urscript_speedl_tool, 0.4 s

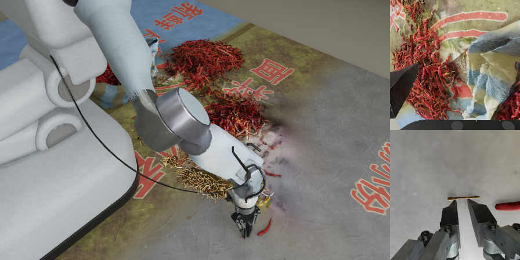R 168 978 464, 10 97 -23, 91 1 43, 14. L -277 788 1256, 58 81 -1, -81 58 -13, 101. Camera 990, 0 72 70, 100 0 0

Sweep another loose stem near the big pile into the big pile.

speedl(in_tool([-0.029, -0.002, 0.009, 0.00, 0.00, -0.01]), a=5) # right
rq_move(219) # right
speedl(in_tool([0.000, 0.000, 0.000, 0.00, 0.00, 0.00]), a=5) # left
rq_move(0) # left
